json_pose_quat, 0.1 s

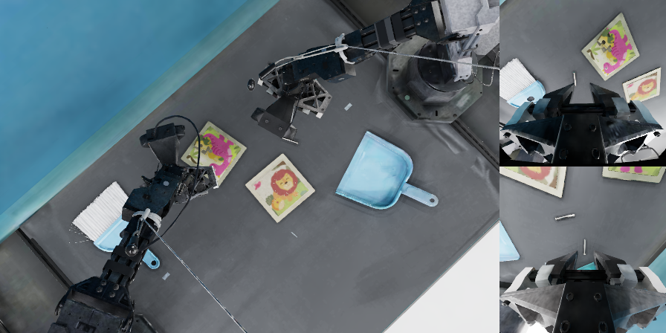R 176 -185 42, 3 6 -100, 95 32 5, 35. L 181 113 49, 4 -10 -99, -46 -89 7, 33. Camera -37 123 1396, 12 -10 -99, -67 -74 0
{"right": {"position": [0.176, -0.185, 0.042], "rotation": [0.005, -0.583, -0.812, -0.033], "gripper": 0.035}, "left": {"position": [0.181, 0.113, 0.049], "rotation": [0.043, 0.971, -0.235, 0.032], "gripper": 0.033}}

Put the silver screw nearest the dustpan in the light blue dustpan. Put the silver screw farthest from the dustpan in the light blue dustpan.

{"right": {"position": [0.181, -0.182, 0.049], "rotation": [0.006, -0.584, -0.810, -0.043], "gripper": 0.034}, "left": {"position": [0.192, 0.114, 0.051], "rotation": [0.036, 0.976, -0.214, 0.030], "gripper": 0.032}}
